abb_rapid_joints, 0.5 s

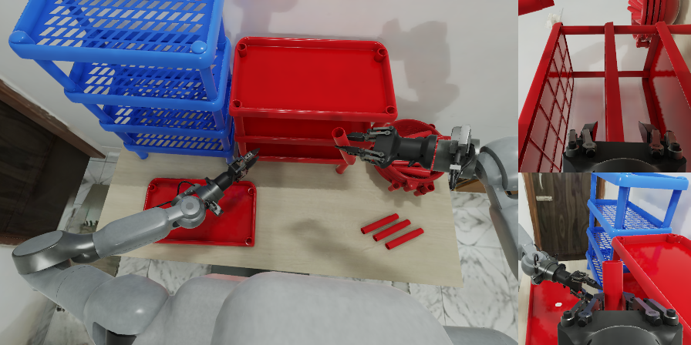R joints 51 2 -64 112 68 -29 -60, 416 -157 524, 27 83 -48, 96 -25 12, 26. L joints 34 -25 39 -121 39 18 -15, 463 53 295, 75 -66 -6, -4 4 -100, 62. Camera 121 11 1079, 33 3 -94, 10 -99 0
T_ROB_R: MoveAbsJ [51.4,1.7,-64.2,112.0,68.3,-29.3,-59.6], vmax, fine, tool0;
T_ROB_R: g_MoveTo 26.0;
T_ROB_L: MoveAbsJ [33.8,-25.0,38.7,-121.1,38.9,18.1,-14.8], vmax, fine, tool0;
T_ROB_L: g_MoveTo 61.7;

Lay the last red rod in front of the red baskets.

T_ROB_R: MoveAbsJ [47.0,-2.7,-67.9,109.7,43.6,-16.6,-78.1], vmax, fine, tool0;
T_ROB_R: g_MoveTo 0.0;
T_ROB_L: MoveAbsJ [33.8,-24.9,38.7,-121.1,38.8,18.0,-14.9], vmax, fine, tool0;
T_ROB_L: g_MoveTo 62.8;
